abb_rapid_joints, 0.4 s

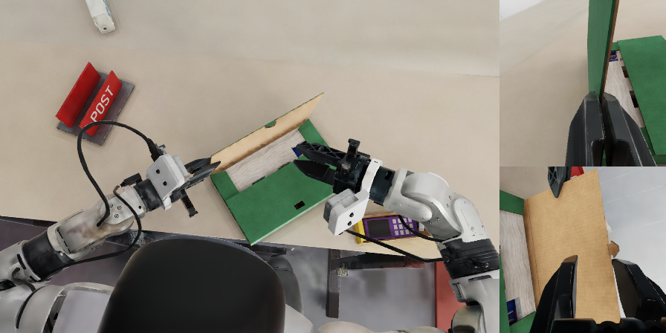R joints -37 -77 35 -5 10 -48 23, 264 -67 178, 28 91 -29, 39 17 90, 28. L joints 2 68 -18 -45 -44 13 -1, 249 74 108, 68 -69 -27, -73 -66 -15, 2. Camera 83 -21 684, 29 6 -96, 19 -98 0
T_ROB_R: MoveAbsJ [-37.1,-77.5,34.6,-4.5,9.9,-47.7,23.4], vmax, fine, tool0;
T_ROB_R: g_MoveTo 27.7;
T_ROB_L: MoveAbsJ [1.8,68.1,-18.1,-45.3,-43.7,12.8,-0.6], vmax, fine, tool0;
T_ROB_L: g_MoveTo 2.5;

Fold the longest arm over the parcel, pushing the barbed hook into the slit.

T_ROB_R: MoveAbsJ [-44.0,-74.0,34.8,4.0,9.4,-52.9,28.8], vmax, fine, tool0;
T_ROB_R: g_MoveTo 29.2;
T_ROB_L: MoveAbsJ [1.6,68.7,-18.7,-45.2,-44.0,12.2,-0.1], vmax, fine, tool0;
T_ROB_L: g_MoveTo 0.0;
